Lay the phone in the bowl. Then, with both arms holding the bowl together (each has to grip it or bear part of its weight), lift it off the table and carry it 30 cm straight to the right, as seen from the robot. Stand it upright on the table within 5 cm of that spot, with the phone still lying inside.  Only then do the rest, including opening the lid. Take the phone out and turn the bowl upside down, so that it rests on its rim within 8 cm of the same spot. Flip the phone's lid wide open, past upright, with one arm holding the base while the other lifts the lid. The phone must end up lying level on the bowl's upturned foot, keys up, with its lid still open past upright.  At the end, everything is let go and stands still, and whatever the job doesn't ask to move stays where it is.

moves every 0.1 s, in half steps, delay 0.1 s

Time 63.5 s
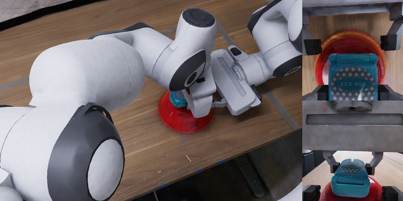C557 R534707388408517463463500593077e578598342 L524708384498600498532499405052e467604294

R487512501500510500500 L504514511
R488510501500510500500 L503510508
R488510501500510500500 L503504508
R488510501500510500500 L504500506
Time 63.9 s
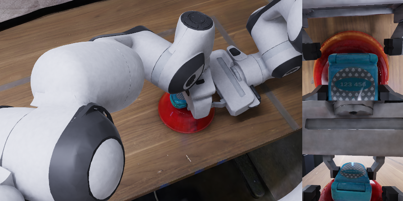C557 R533707388408517464463500593077e578598342 L524710384500600499532499405052e467605295

R489510500500508500500 L504500506
R494506499 L502502505
R497504501
hold
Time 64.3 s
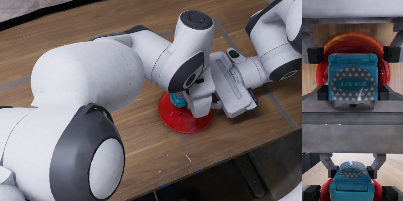C557 R532709388407517467467500594077e578598343 L524710385500600500533500405052e467605295

hold
hold
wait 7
R499498502500500500494 L502500496500500500514
R499498502500500500494 L502500496500500500513
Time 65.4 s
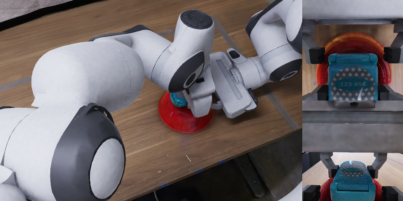C557 R532709388407517468467500594075e577598343 L524710385500600500532500405054e467606295

R499498502500500500489 L501500498500500500509
R500498500500500500489 L497494501
R500498500500500500494 L496490505
R500498500500500500489 L496490505
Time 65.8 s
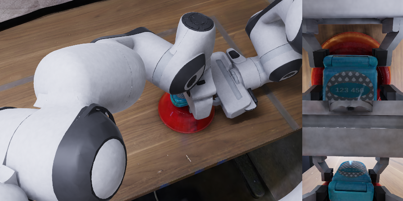C557 R532709388407517468467500594054e577598343 L525711385500600499532499405065e467606295

R500498500500500500489 L495492502
R500498500500500500489 L496494500
R500498500500500500494 L496494498
R500498500500500500494 L496496498
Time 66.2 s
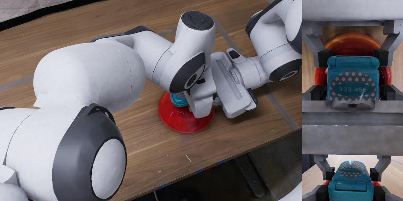C557 R532709388407517468467500594051e577598343 L525710385500600500532499405065e467606295

R500498500500500500494 L493492497
R500498500500500500504 L489490495
L486486492
L485484489
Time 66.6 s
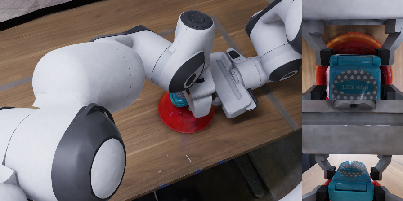C557 R532709388407517468467500594051e577598343 L524710386500600500532500405065e467606295

L488486488
L491490485
L493494481
L496496480
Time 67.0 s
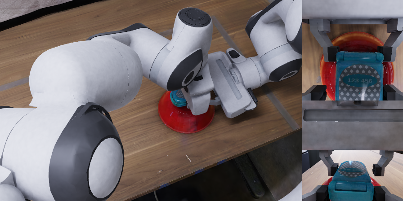C557 R532709388407517468467500595051e577598343 L523709387500600500533500406065e466606295

L496496480
L494496484
L496494489
L498496495
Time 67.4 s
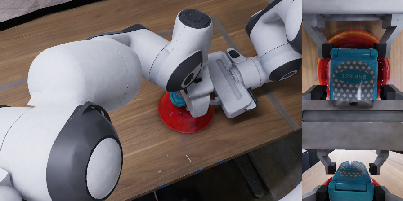C557 R532709388407517468467500595051e577598343 L523709385499600500532500405065e466604294

hold
L504502502
L504504502
L504504502
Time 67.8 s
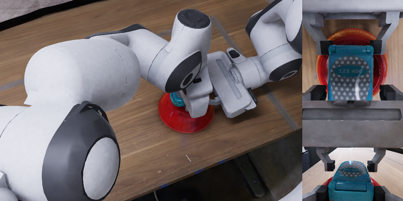C557 R532709388407517468467500595051e577598343 L522708384499600500532500405065e465603294

L503502503
L503502503
L503502503
L503502503
L503502503
L503502503
L503502503500498500495
L503502503500498500495
L503502503500498500495
